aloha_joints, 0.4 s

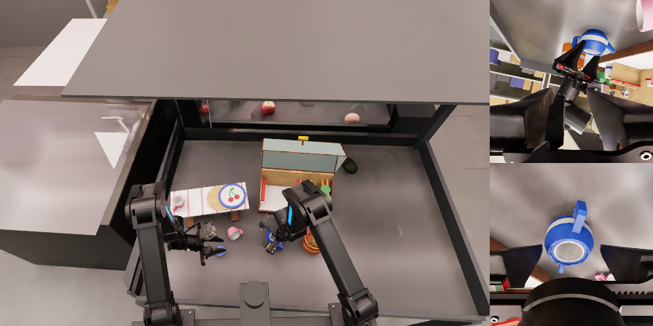R joints 22 157 63 23 -8 -22, 340 -83 50, 24 24 -94, -72 69 0, 83. L joints 7 144 51 -2 62 85, 276 132 169, 6 -88 -47, 96 17 -20, 37. Camera -84 30 1219, 57 0 -82, -3 -100 -2
[0.124, 2.518, 0.891, -0.040, 1.075, 1.491, 0.44, 0.393, 2.743, 1.104, 0.408, -0.141, -0.379, 0.99]

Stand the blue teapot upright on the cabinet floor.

[0.179, 2.676, 0.993, 0.039, 0.973, 1.578, 0.44, 0.400, 2.791, 1.147, 0.413, -0.127, -0.364, 1.00]
